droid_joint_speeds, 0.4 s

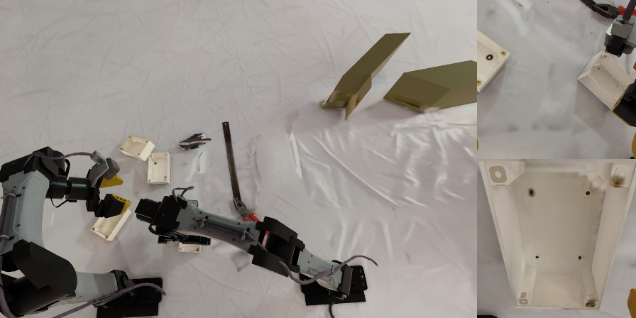R joints 69 136 123 -78 -8 74, 142 126 61, -14 3 -99, -8 -100 -2, 93. L joints 22 93 76 -88 44 77, 263 292 175, 9 -70 -71, -78 -49 39, 93. Camera 42 -28 886, 39 -2 -92, -6 -100 0

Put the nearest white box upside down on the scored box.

[0.01, 0.02, -0.11, 0.11, 0.00, 0.01, 0.00, 0.00, 0.00, 0.00, 0.00, 0.00, 0.00, 0.00]
